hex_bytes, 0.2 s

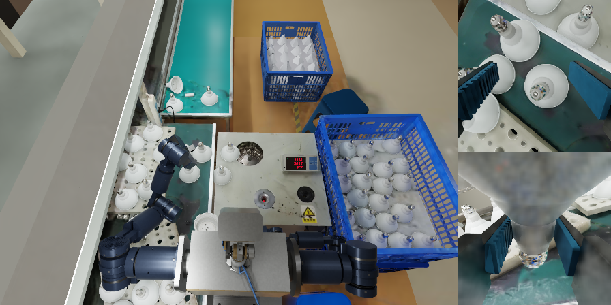R -102 1197 305, -100 6 -2, 0 32 95, 32. L -198 1140 688, 20 89 40, 54 24 -81, 63. Camera 1407, 0 85 53, 100 0 0

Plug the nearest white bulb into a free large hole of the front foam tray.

7236429E987575362FFFF6AD7F38817BF74B453528
